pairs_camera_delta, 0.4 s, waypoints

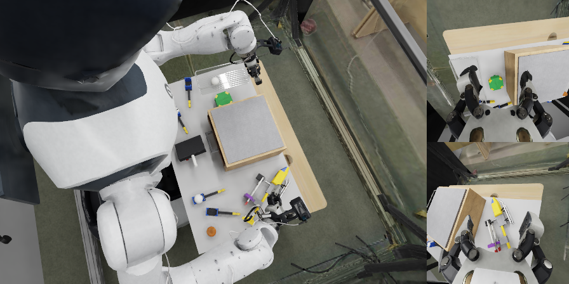R 267 204 871, 58 -46 67, 52 84 13, 105. L 176 -282 985, 38 34 86, 20 88 -44, 88. Camera 1072, 0 -27 -96

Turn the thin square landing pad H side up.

R: position x=-37 y=-9 z=+9 rotation rx=+10.6 ry=-6.4 rz=+2.6 grip=-17 | L: position x=-33 y=+44 z=-6 rotation rx=-7.6 ry=-6.8 rz=+1.6 grip=-25
